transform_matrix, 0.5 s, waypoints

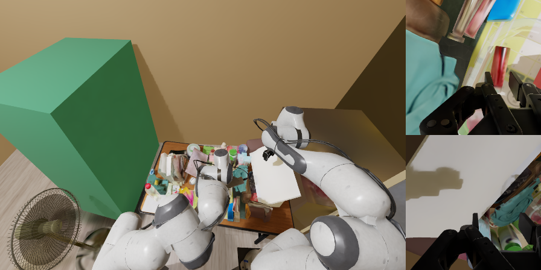R 467 -361 321, 0 0 -100, -65 76 0, 54. L 385 -149 60, -13 -19 -97, -33 93 -13, 28. Camera -102 -3 1123, 66 2 -75, 5 -100 2
right matrix: -0.764 -0.645 0.003 0.467 -0.645 0.764 -0.002 -0.361 -0.002 -0.003 -1.000 0.321; gripper: 0.054
left matrix: -0.935 -0.331 -0.129 0.385 -0.305 0.934 -0.185 -0.149 0.182 -0.134 -0.974 0.060; gripper: 0.028

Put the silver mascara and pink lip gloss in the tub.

right matrix: -0.764 -0.645 0.004 0.467 -0.645 0.764 0.000 -0.361 -0.003 -0.003 -1.000 0.321
left matrix: -0.934 -0.332 -0.128 0.383 -0.307 0.934 -0.185 -0.147 0.181 -0.134 -0.974 0.066
